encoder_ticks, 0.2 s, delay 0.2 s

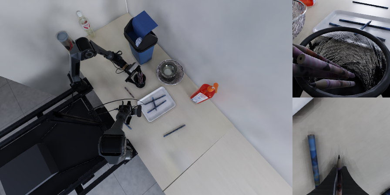R joints 60 98 -40 0 34 91, 162 -99 16, 2 2 -100, -64 -77 -3, 7. L joints -5 122 -57 81 -60 -29, 373 64 67, 23 -88 -41, -97 -26 0, 86. Camera 191 -265 911, 16 21 -97, 79 -61 0
2732,3168,1588,2044,2431,3081,7,1993,3442,1404,2971,1370,1724,86

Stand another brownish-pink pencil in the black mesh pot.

2722,3020,1637,2027,2336,2938,0,1993,3442,1404,2971,1370,1724,70
